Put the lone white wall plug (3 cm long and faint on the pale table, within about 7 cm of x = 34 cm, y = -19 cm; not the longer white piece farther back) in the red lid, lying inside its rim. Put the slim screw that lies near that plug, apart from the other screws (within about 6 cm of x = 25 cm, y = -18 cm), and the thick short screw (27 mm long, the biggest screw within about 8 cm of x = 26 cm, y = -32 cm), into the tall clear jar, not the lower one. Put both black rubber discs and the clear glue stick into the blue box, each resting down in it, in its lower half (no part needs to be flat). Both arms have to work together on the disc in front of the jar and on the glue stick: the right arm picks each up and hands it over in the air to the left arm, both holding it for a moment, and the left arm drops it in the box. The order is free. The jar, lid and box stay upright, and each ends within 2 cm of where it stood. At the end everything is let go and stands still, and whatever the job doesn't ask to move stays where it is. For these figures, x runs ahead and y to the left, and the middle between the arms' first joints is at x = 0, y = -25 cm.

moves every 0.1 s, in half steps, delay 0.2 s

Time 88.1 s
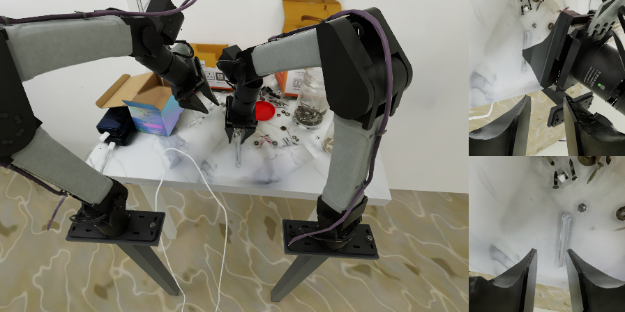C551 R503634371485598515599515501029 L488604373555578530579439512032

R518528473484504491500
R516538479487504491500
R512548484488504492500
R509558484490504493500
R509562484490504493500
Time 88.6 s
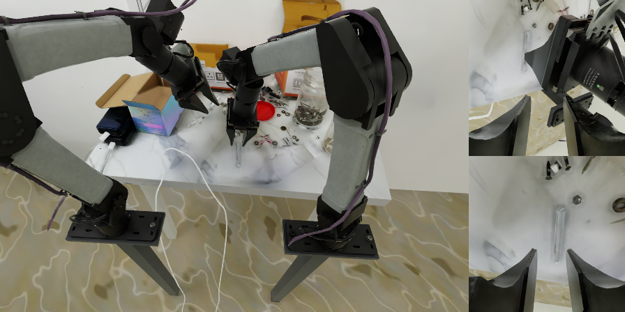C551 R504635369487599511599513500029 L488604373555578530579439512032

R508560488493504496500
R504554496496504499500
R501546499
R500542497
R500530497
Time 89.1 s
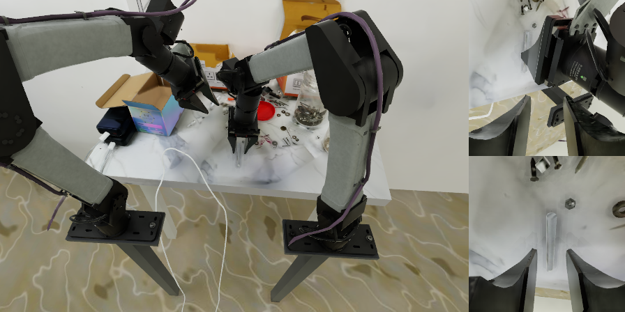C551 R506641367490599508599510500029 L488604373555578530579439512032

R501522496
R501520496
R501520496
R500520497
R499522499
R499520499
R500520500
R500520500
R499520499
R499520499
R499522499
R500520500
R499520499
R499520499
R499522499
R499524499
R499524499
R499522499
R500522497
R500522497
R499522499
R499522499
R499522499
R499522499
R499522499
R500522497
R501518496
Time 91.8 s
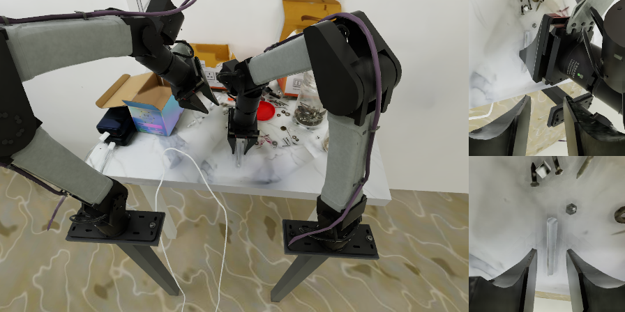C551 R506642367490599508599510499029 L488604373555578530579439512032

R501512496
R501512496
R501512496
R501512496
R501512496
R501512496
R501512496
R501512496
R501512496
R501512496
R501512496500502500492
R501512496500502500492
R501512496500502500484
R503512497500502500486
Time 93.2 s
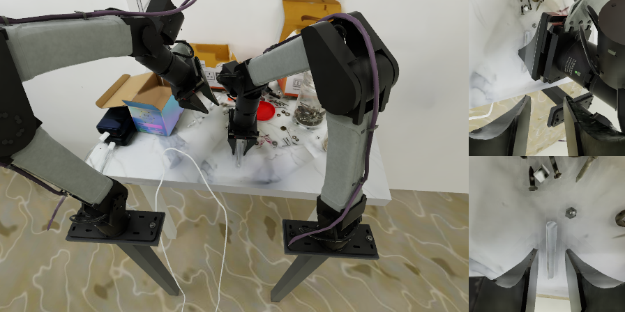C551 R506643367490599508599510498022 L488604373555578530579439512032

R503512497500500500488
R503512494499500499492
R503510494499500499493
R503512494499500499495
R504510496499500499495
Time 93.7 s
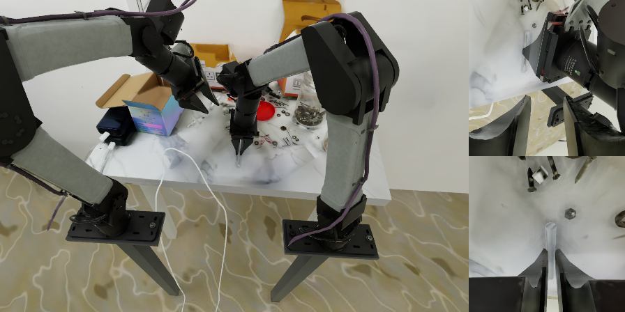C551 R506643367490599508599510498007 L488604373555578530579439512032

R504510496
R504510496
R503510494
R503512494
R504512496
R504510496
R504510496
R504510496
R504510496
R504510496
R504510496
R504510496
R504510496
R499472501503500508493
R495432509510498519493
R495392512510494536493 L500486500507498498500
R497354519513490552493 L499470499514496496500
R492330517512482567493 L505470491517494496500
R488322508507472576493 L511480485517492496500
R469356505496468574493 L525496472520486496500
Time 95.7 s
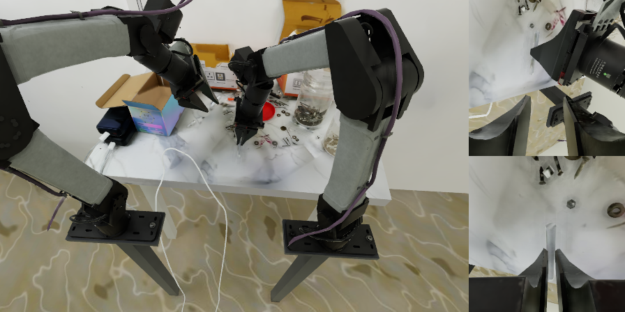C551 R507629372472595514596529497007 L488600372557575534577437510032

R456388501487466569493 L532508464524478494500
R450412493486470555493 L530506473524474494500
R453428487487474542493 L524494494525472493500
R462438482492480530493 L512494519522472493500
R468440485496484523493 L507502525517476496500
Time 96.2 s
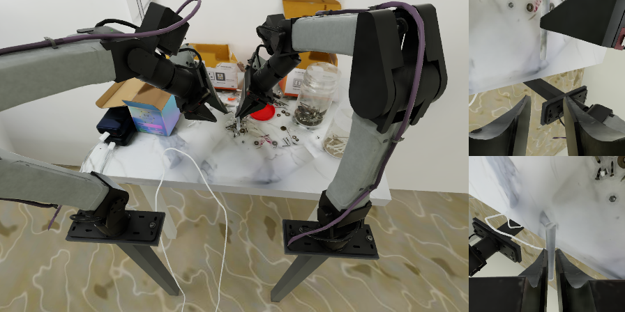C551 R502613376440580505580560504007 L495598360559569541574433505032

R479458487498488514493 L503520527509482502500
R489474488500492508493 L503536527500488508500
R492480488500492506493 L503534524499492507500
R492480488500492506493 L501532523500492506500
R492478488500492506493 L500520521504492504500
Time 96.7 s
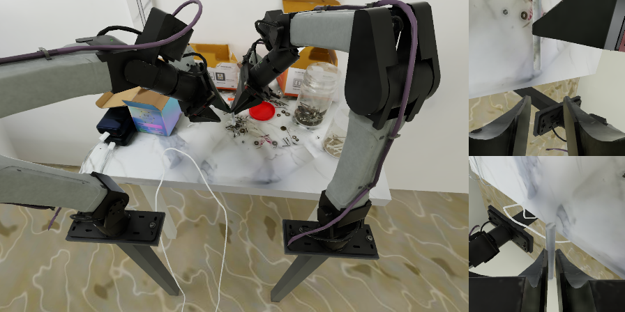C551 R500610376435576502576564506007 L496600360557569545574433509032

R492480488500492506493 L498516520506492503500
R492480488500492506493 L498516520506494503500
R492478488500492506493 L498516520506494503500
R492480488500492506493 L500516518506494503500
R492478488500492506493 L500516518506494503500
R492480488500492506493 L500516518506494503500
R492480488500492506493 L500516518506494503500
R492480488500492506493 L500516518506494503500
R492480488500492506493 L500516518506494503500
R492480488500492506493 L498516520506492503500
R492480488500494506493 L500516518506492503500
R493480493500496506493 L498514517504494504500
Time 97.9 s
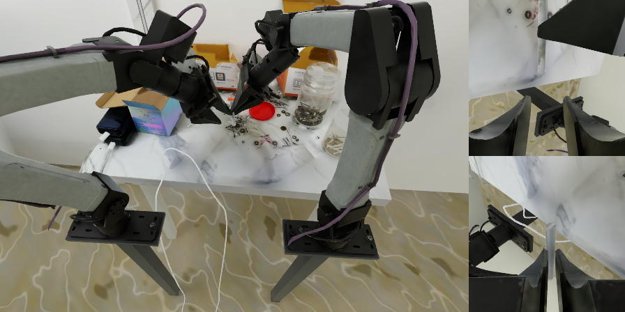C551 R500610375435576501576565506007 L496600361556569545574433509032

R494482497 L499512516504494504500
R497482500 L499512516504494504500
R496484502 L499512516503494503500
R497484503 L501512514503496503500
R497484503 L501512514503496503500
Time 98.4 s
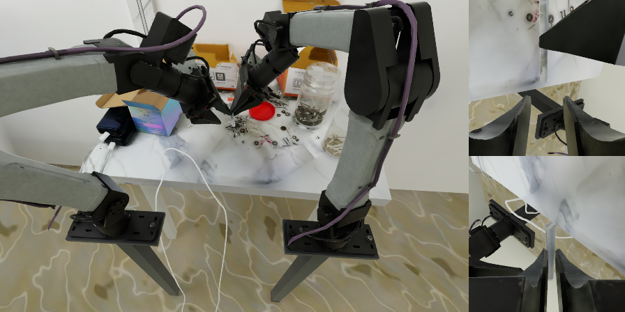C551 R500609374434575499575566506007 L496601361556569546574434510032

R500496506503502500493 L509526516503498503500
R506508508501504496493 L521540519502500504500
R506508508 L530552524
R505506507 L535554524503502503500
R505506507 L532544524504502501500
R505506507 L530534524507502498500
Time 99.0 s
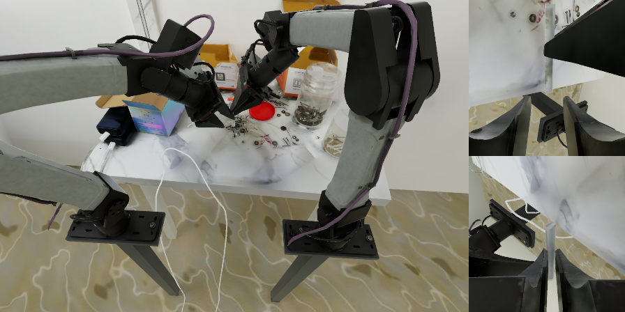C551 R500609374434575499575566507007 L499607362555571543576436510032

R505506507 L524524521507500498500
R505506507 L519520517507500498500
R505506507 L509508514507498498500
R503506505 L501500514507496498500
R504504504 L499502510506496500500
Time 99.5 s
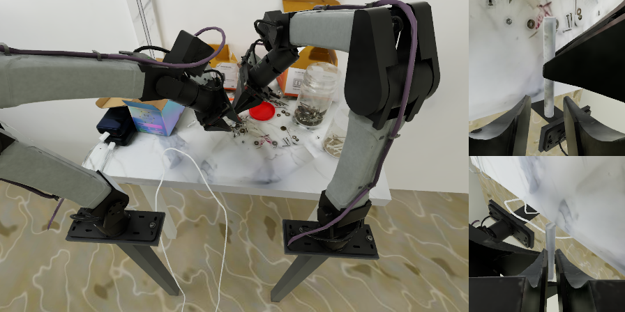C551 R500609374435576500576565507007 L503610365556570544575434508032

R503504503 L499502510504496501500
L499504510504496501500
L499504510504496501500
L499502510504496501500
L499504510504496501500
L499502510504496501500
L499504510504496501500
L499504510504496501500
L499504510504496501500
L499502510504496501500
L499504510504496501500
L499504510504496501500
L499502510504496501492
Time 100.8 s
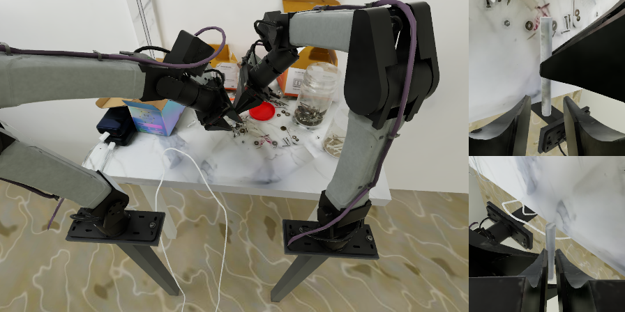C551 R500610375436577500576564506007 L503610365556570544575434508032

L499504510504496501492
L499502510504496501484
L499502510504498501485
L499504510504498501487
L499502510504496501491
L499502507504496501493
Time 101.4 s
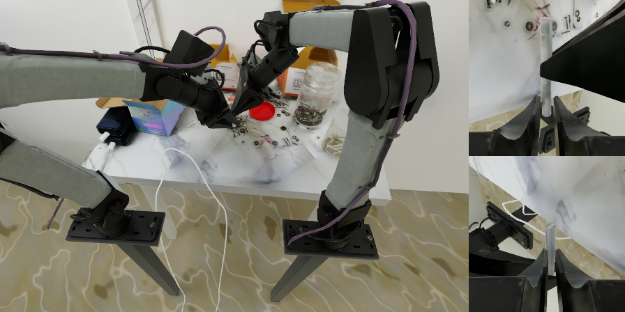C551 R500610375436577500576564506007 L503610365556570544575434508009

L499504507504496501494
L498504509504498501495
L498504509504498501495
L499504507
L499504507
L499504507
L499504507
L499504507
L499504507
L499502507
L499502507
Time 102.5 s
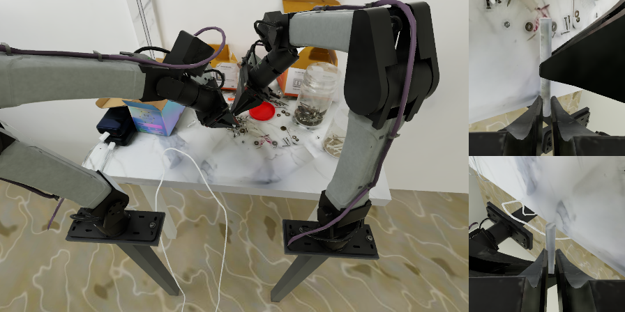C551 R500610375436577500577564506007 L503610365556569545575434508007

L497502506
L497502506
L497500506
L497500506
L497502506
L497502506
L497500506
L497500506
R499498499499500501521 L497500506
R499498499499500501521 L497502506
R499498499501500501517 L499500504
hold
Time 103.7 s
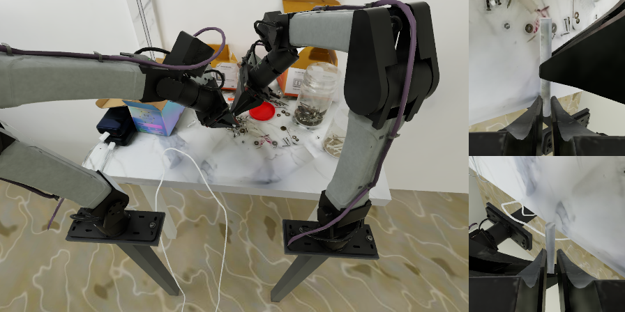C551 R500610375436577501577564506026 L503610366556569546575434508007

hold
R499496501
R499494501 L501502496
R507474504506500503500 L493468493504504496493
R513454506510500504500 L484434491508506491493
R530444505511500499500 L459444501500508503493
R546432506515500495500 L437468511491510516493
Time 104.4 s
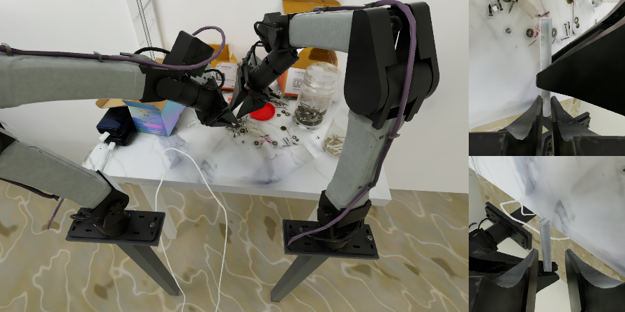C551 R501610375436577500577564505027 L502609366556568548574434507007

R581436503520504480500 L407484543488516532493
R616446491517508467500 L375508568487518550493
R654466474517510445500 L332528586491512567493
R654466466521508441500 L328530572492520568493
R645454464528502439500 L339532551492528568493
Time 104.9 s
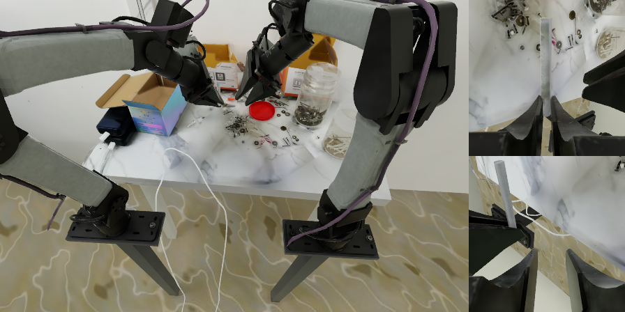C551 R512601377441580509580559505028 L486602381547575547583445505007

R645446466531500439500 L341532551492532566493
R643448472529498440500 L350534559494534564493
R639454474526498440500 L354534570495534563493
R626466470522496445500 L372560559492532557493
R616470470520494448500 L385586545489528552493
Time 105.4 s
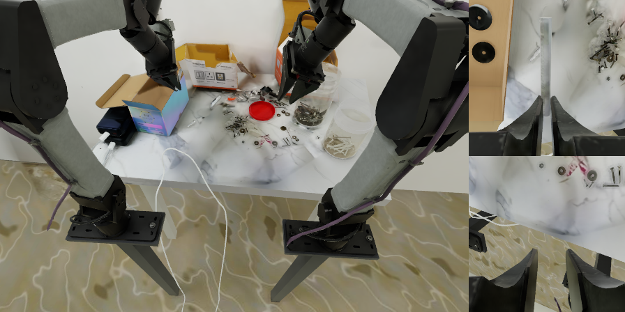C551 R536595372469593522595530507028 L457607400522587545598479493007

R599472476519494455500 L419600521488522537493
R587478478515494460500 L446598516491518525493
R568482483511496467500 L468584506495512514493
R556482486511496472500 L480568504498508509493
R543482488509496478500 L486546504
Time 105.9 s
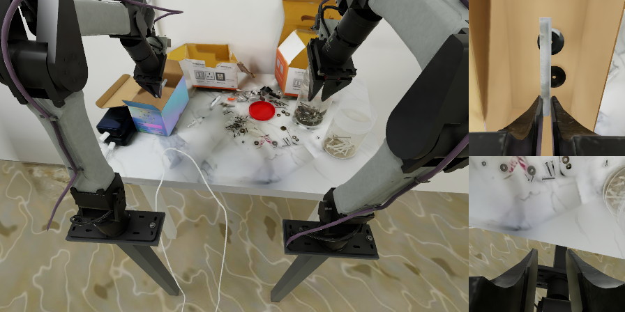C551 R551592369489595531599508510028 L443624406507592539598500481007

R536482490509496481500 L489534503
R522488496505496488500 L497516500499502499493
R510494501504498493500 L505504494497502495493
R508494500503498494500 L504504490494502495493
R510494498503498494500 L504504487493500496493
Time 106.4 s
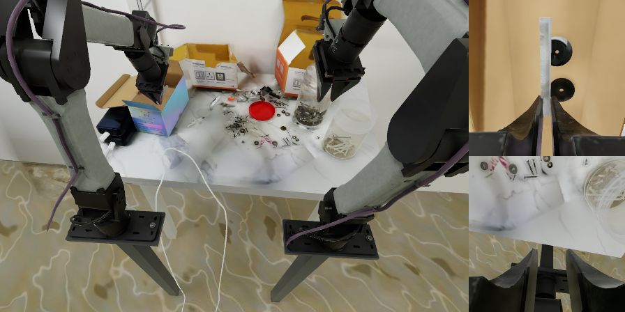C551 R555592369494595532599503512028 L443628407507591542598502480007

R511494497503498494500 L502504489493500496493
R508494497503498494500 L502504489493500496493
R508494497503498494500 L502504489493500496493
R508494497503498494500 L502504489493500496493
R510494498503498494500 L502504489493500496493
R510494498503498494500 L502504489493502496493
R510494498503498494500 L502504489493502496493
R508494497 L502504489494500497493
R508494497 L502504489494500497493
R508494497 L502504489494500497493
R508494497 L502504489494500497493
R508494497 L502504489494500497521
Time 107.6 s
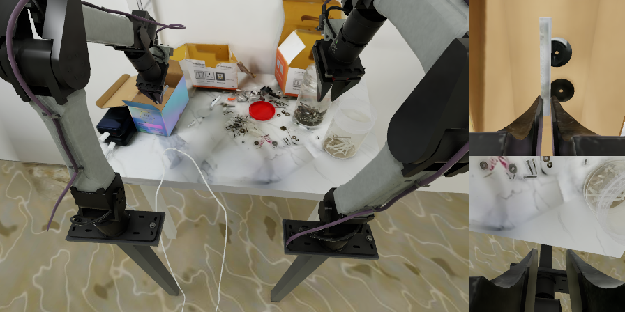C551 R555592369494595532599503512028 L443628407507591542598502480007

R507494498 L502504489494500497521
R505494497 L502504489494500497518
R503494497 L502504489494500497500
R503494497 L502504489494500497500
R501494499 L501504490
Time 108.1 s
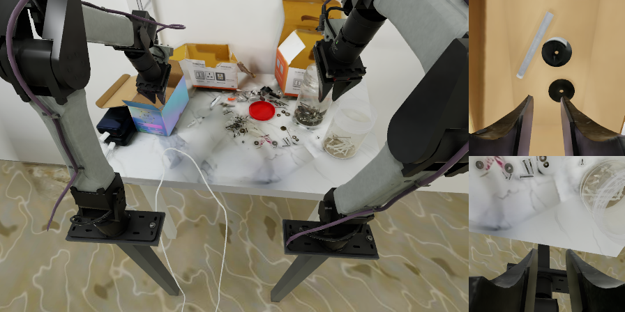C551 R556592369495595532599501513028 L443628407507591541598502479027

R500494497 L500502494
R500494497 L501460501504500498500
R500494497 L500418506513500498500
R501494499 L502398507507502501500
R501494499 L502388504503504505500
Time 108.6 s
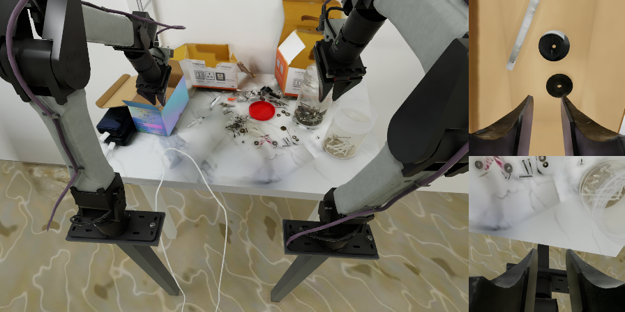C551 R556592369496595532599500513028 L443627405507592539598501479027

R501496499 L533396490491520513500
R500496497 L562418467477536520500
R500496497 L603470445465556533500
R500496497 L625526429456570546500
L598598427455572556500
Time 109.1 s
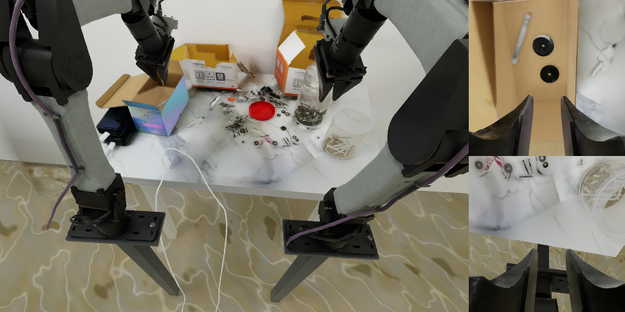C551 R556592369496595532599500513028 L454606408511592539594503466027

L563636438458570559500
L514638464472556553500
L483632482478544545500
L474600499490530532500
L482574514501522520500
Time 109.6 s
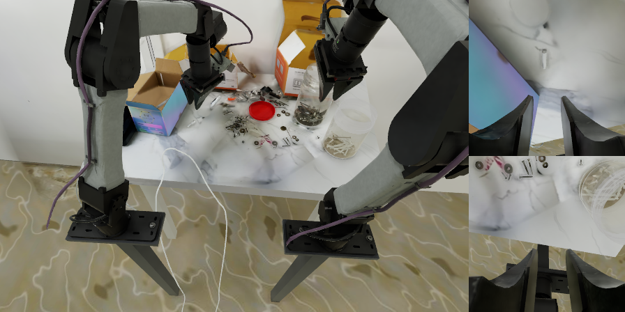C551 R556591369496594533599500513028 L471629395495599509569510428027

L490548518508516512500
L492536515508512509500
L495520512507506507500
L496506507504502504500
L495504506504502504500
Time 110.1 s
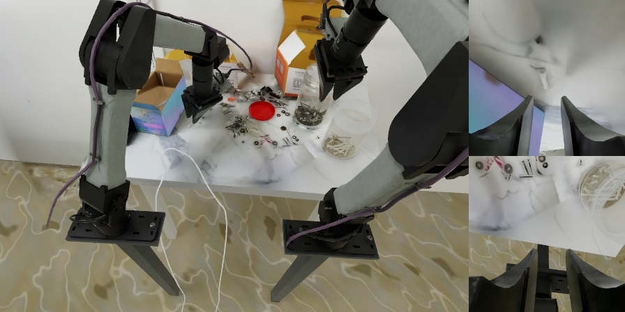C551 R556591369496594533599500513028 L470637396491599509564512424027

L495504506503502505500
L496504504503504505500
L496504504503504505500
L496504504503502505500
L495504506503502505500
L495504506503502505500
L495504506503502505500
L496504504503502505500
L496504504503504505500
L495504506503502505500
L495504506503502505500
L495504506503502505500
L493510507504506504500
L489516509504508504500
L488532508503510505500
L486542504500508506500
L490542505500508506500
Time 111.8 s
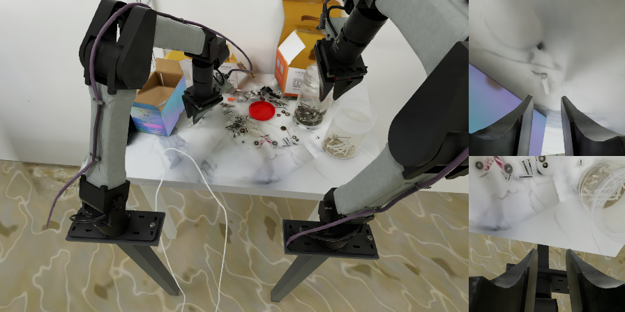C551 R556591369496594533599500513028 L470639397492599510562513423027

L492540503500506506500
L492532503500504506500
L492524503
L492516500
L492510500502504504500
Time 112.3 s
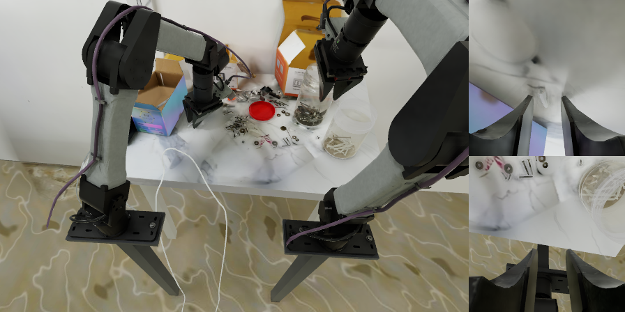C551 R556591369496594533599500513028 L469643397492599510561513422027

L492510500
L492510500
L492510500
L492510500
L492510500
L492510500
L492510500
L492510500
L492510500
L492510500
L492510500
L492510500
L492510500
L492514500500500506494
L492516500500500506494
L492516500502500504489
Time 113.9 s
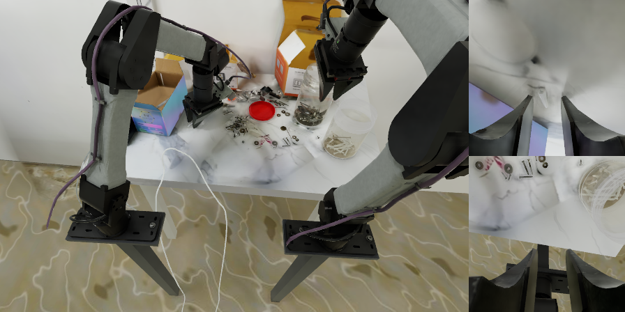C551 R556591369496594533599500513028 L469643397492599510560513421026

L492516500500500503489
L493516499499500504489
L493510499499500504492
L493508499499500504494
L493508499499500504495
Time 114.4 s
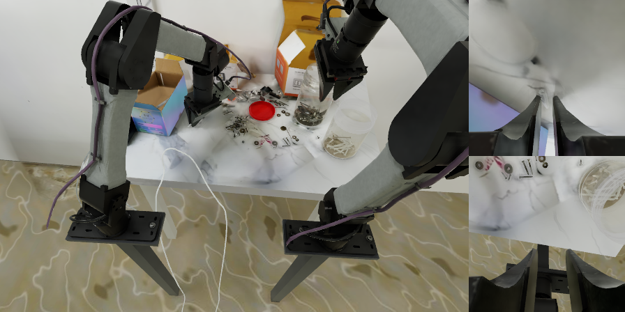C551 R556591369496594533599500513028 L469643397492599511560514421007

L493508499499500504495
L494508497
L494508497
L494508497497500503504
L494508497
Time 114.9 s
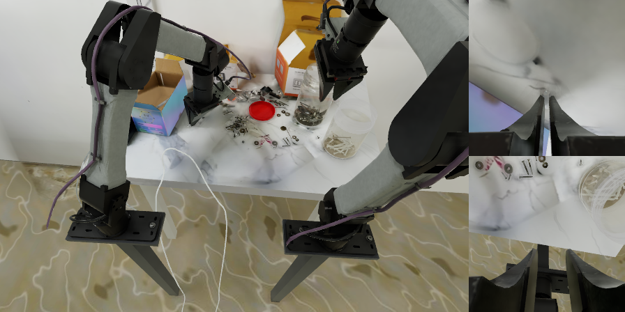C551 R556591369496594533599500513028 L469643397491599511559515421005

L494508497
L494508497
L494508497
L494508497
L496508496
L497508497
L497508497
L497508497
L507464504504498496500
L516422509512498489500
L532392512513498485500
L546362512512498481500
L595378526514496469500
L635412529512494460500
L670430523513494450500
L684444520511494446500
L685458521514490443500
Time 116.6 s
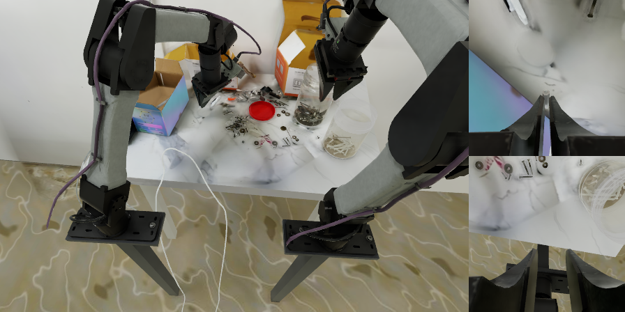C551 R556591369496594533599500513028 L484628407504597524562516423005

L692458532521488438500
L691462545528486436500
L690466552530484436500
L655498545527486446500
L622524537523488456500
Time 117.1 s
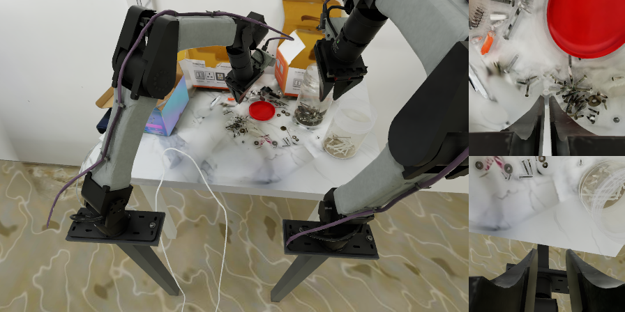C551 R556591369496594533599500513028 L513630411525591534569507428005

L584528529517492467500
L559528521513494474500
L548506519510496477500
L543488515510498480500
L533480511508500483500
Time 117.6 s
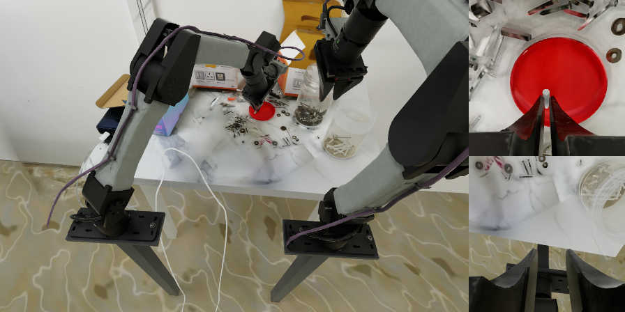C551 R556591369496594533599500513028 L524640414534584541573504432005

L527476508505502486500
L526476504504502487500
L524476503504502487500
L524476503504502487500
L524476503504502487500
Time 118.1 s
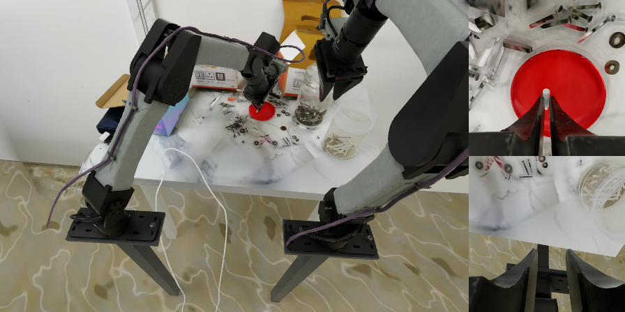C551 R556591369496594533599500513028 L525640415536583543574503432005

L524476503504502487500
L526478501502502489500
L526476501504502487500
L523478502502502489500
L521478503502502489500
L520478502502502489500
L521478500502502489500
L523478502502502489500
L521478500502502489500
L521478500502502489500
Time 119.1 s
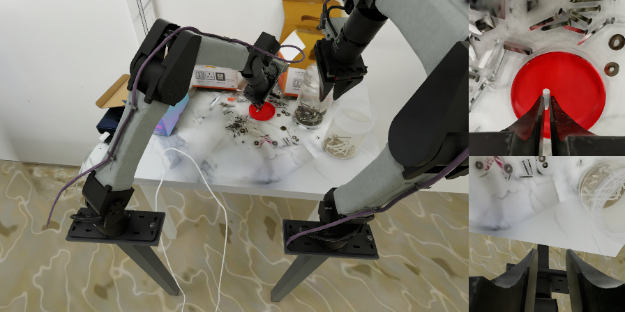C551 R556591369496594533599500513028 L526640416536582544574503432005

L521478500502502489500
L521478500501502490500
L520478499501502490500
L518478500501502490500
L518478500502502491500
L518478500502502491500
L517478502502502491500
L517478502502502491500
L517478502502502491500
L517478502502502491500
L517478502502502491500
L516478501502502491500
L514480502501500493500
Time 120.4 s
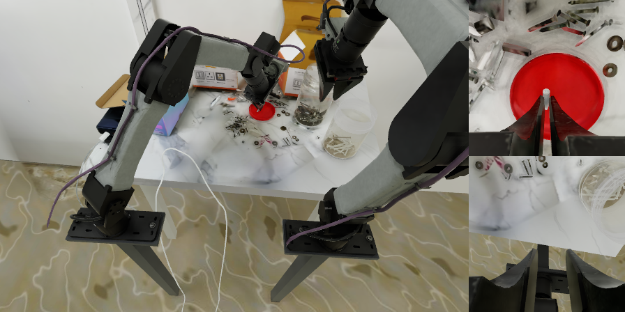C551 R556591369496594533599500513028 L526640416537582543574502432005

L511482502503500494500
L509482502
L509482502
L509482502
L507482501
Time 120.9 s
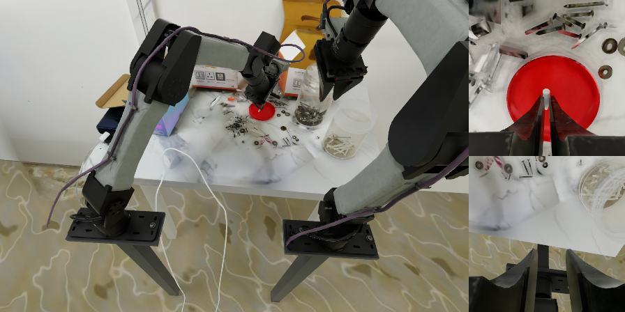C551 R556591369496594533599500513028 L527639416539582543574501432005

L507482501
L507482501
L507482501
L507482501
L507482501
L507482501
L506484503
L506484503
L506484503503502497516
L506484503503502497516
L506484503503500497512
L506484503
L506484503
